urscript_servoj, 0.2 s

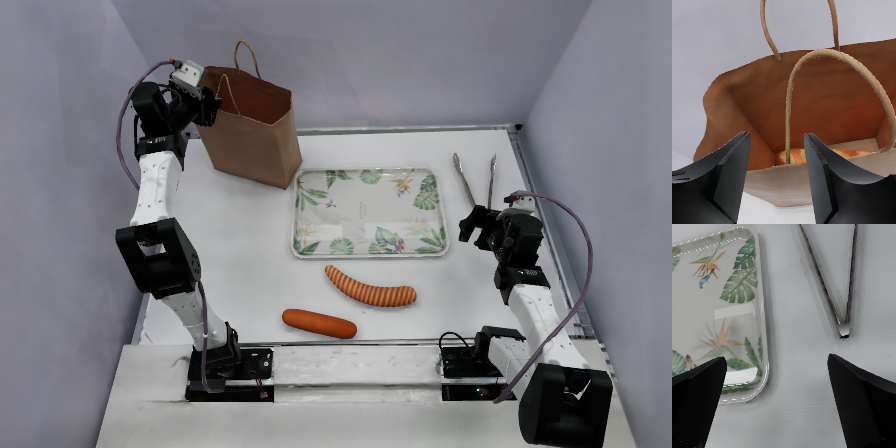R joints -8 51 23 4 -8 11, 306 -316 144, 91 2 -41, -8 -97 -22, 83. L joints 13 106 98 2 35 20, 567 349 342, 92 -38 -9, -39 -88 -26, 45. Camera -162 32 969, 50 1 -87, -1 -100 -2
servoj([-0.1409, 0.8854, 0.4043, 0.0673, -0.1469, 0.1877]) # right
rq_move(0) # right
servoj([0.2259, 1.8451, 1.7084, 0.0345, 0.6143, 0.3462]) # left
rq_move(117) # left

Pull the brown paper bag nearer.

servoj([0.2071, 1.8706, 1.7382, 0.0226, 0.6083, 0.3563]) # left
rq_move(116) # left
